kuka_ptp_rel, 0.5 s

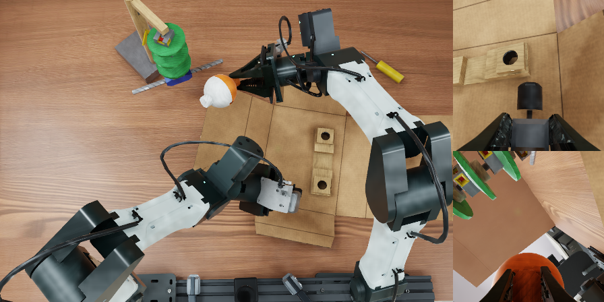R joints 15 117 88 -25 -70 71, 407 13 188, -3 97 -25, -55 -23 -80, 21. L joints -48 93 40 5 30 51, 202 -83 71, 5 -75 -66, -93 20 -30, 22. Camera 20 2 890, 32 4 -95, -1 -100 -5

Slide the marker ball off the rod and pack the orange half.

R: GRIP(0.0)
L: PTP_REL {A1 -0.05, A2 2.21, A3 -1.00, A4 3.13, A5 -0.19, A6 -0.03}
L: GRIP(0.0)
